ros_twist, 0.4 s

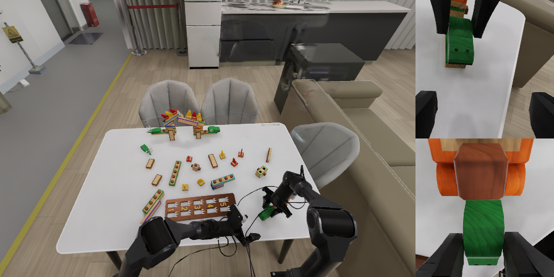R 273 -277 58, -13 24 -96, -87 -49 0, 31. L 204 -175 62, 15 -87 -46, -92 -30 26, 80. Camera -68 23 907, 69 -3 -72, -5 -100 0

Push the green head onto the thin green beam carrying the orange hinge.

right_twist: {linear: {x: 0.002, y: 0.000, z: 0.000}, angular: {x: 0.00, y: 0.00, z: 0.00}}
right_gripper: {position: 0.000}
left_twist: {linear: {x: 0.000, y: 0.000, z: 0.000}, angular: {x: 0.00, y: 0.00, z: 0.00}}
left_gripper: {position: 0.080}
